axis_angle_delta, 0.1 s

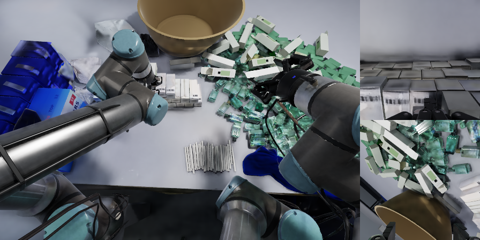R 424 -233 345, 80 16 -57, -50 71 -50, 77. L 514 154 138, 26 1 -97, -3 100 1, 0. Camera 76 1 750, 42 3 -91, 3 -100 -2

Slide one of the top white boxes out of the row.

right position: 0.7 2.0 -1.1; rotation: -0.46 -0.53 0.71 7.7; gripper: 7.8
left position: 0.8 -0.1 0.0; rotation: -0.74 -0.68 -0.04 0.1
